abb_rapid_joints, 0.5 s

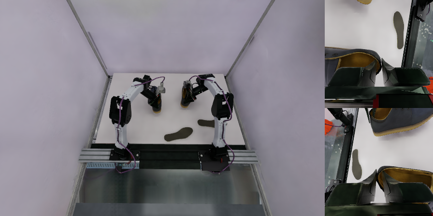R joints 9 131 115 -86 -61 -82, 377 -118 127, -23 85 -47, 94 7 -33, 15. L joints -18 117 98 -67 48 54, 332 87 126, -19 -71 -67, -92 -12 39, 13. Camera -156 48 946, 50 0 -87, 1 -100 0
T_ROB_R: MoveAbsJ [8.6,131.1,114.6,-85.7,-61.1,-81.8], vmax, fine, tool0;
T_ROB_R: g_MoveTo 15.0;
T_ROB_L: MoveAbsJ [-18.1,116.7,98.3,-67.5,47.5,53.9], vmax, fine, tool0;
T_ROB_L: g_MoveTo 13.2;

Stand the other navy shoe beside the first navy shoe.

T_ROB_R: g_MoveTo 0.0;
T_ROB_L: MoveAbsJ [-18.2,116.9,97.7,-67.1,47.2,53.7], vmax, fine, tool0;
T_ROB_L: g_MoveTo 0.0;
